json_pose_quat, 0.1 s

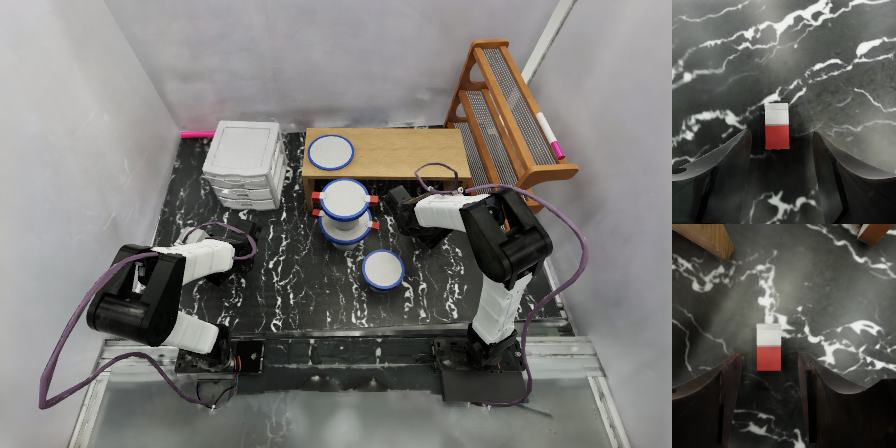R 335 -257 20, 38 -67 -63, -87 -49 0, 45. L 233 365 26, 29 78 -55, 94 -33 2, 46. Camera -122 11 846, 51 2 -86, 0 -100 -2
{"right": {"position": [0.335, -0.257, 0.020], "rotation": [0.215, 0.779, -0.456, 0.372], "gripper": 0.045}, "left": {"position": [0.233, 0.365, 0.026], "rotation": [0.265, -0.717, -0.513, -0.390], "gripper": 0.046}}

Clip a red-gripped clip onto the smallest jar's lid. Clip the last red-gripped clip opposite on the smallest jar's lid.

{"right": {"position": [0.337, -0.257, 0.021], "rotation": [0.210, 0.779, -0.460, 0.371], "gripper": 0.042}, "left": {"position": [0.232, 0.366, 0.023], "rotation": [0.266, -0.721, -0.514, -0.380], "gripper": 0.042}}
